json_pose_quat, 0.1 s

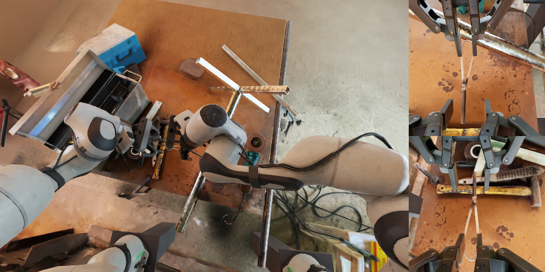R 459 178 202, 0 37 -93, 100 0 0, 20. L 459 272 192, -3 -54 -84, -100 5 0, 47. Camera 266 43 934, 33 5 -94, 9 -100 -3
{"right": {"position": [0.459, 0.178, 0.202], "rotation": [0.136, -0.694, -0.694, -0.133], "gripper": 0.020}, "left": {"position": [0.459, 0.272, 0.192], "rotation": [0.206, 0.660, -0.696, 0.193], "gripper": 0.047}}

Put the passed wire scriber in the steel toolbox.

{"right": {"position": [0.458, 0.177, 0.201], "rotation": [0.134, -0.694, -0.695, -0.133], "gripper": 0.000}, "left": {"position": [0.463, 0.273, 0.194], "rotation": [0.207, 0.659, -0.696, 0.195], "gripper": 0.048}}
